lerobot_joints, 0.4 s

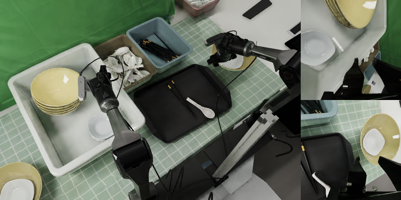R joints 10 84 -57 -24 61 34, 293 -324 136, 20 -34 -92, -26 -92 28, 59. L joints -8 93 -83 -10 50 -65, 426 203 211, 53 -20 -82, 69 -46 56, 45. Camera -155 372 1073, 42 -28 -86, -56 -83 0
{"right_j1.pos": 10.2, "right_j2.pos": 83.6, "right_j3.pos": -57.3, "right_j4.pos": -24.4, "right_j5.pos": 60.7, "right_j6.pos": 34.5, "right_grip.pos": 59, "left_j1.pos": -8.4, "left_j2.pos": 93.0, "left_j3.pos": -82.8, "left_j4.pos": -10.1, "left_j5.pos": 50.5, "left_j6.pos": -65.2, "left_grip.pos": 46}

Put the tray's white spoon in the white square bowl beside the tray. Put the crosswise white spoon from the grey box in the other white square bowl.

{"right_j1.pos": 25.1, "right_j2.pos": 81.5, "right_j3.pos": -50.9, "right_j4.pos": -24.3, "right_j5.pos": 61.9, "right_j6.pos": 43.8, "right_grip.pos": 60, "left_j1.pos": -17.2, "left_j2.pos": 102.1, "left_j3.pos": -92.8, "left_j4.pos": -5.4, "left_j5.pos": 49.5, "left_j6.pos": -77.1, "left_grip.pos": 46}
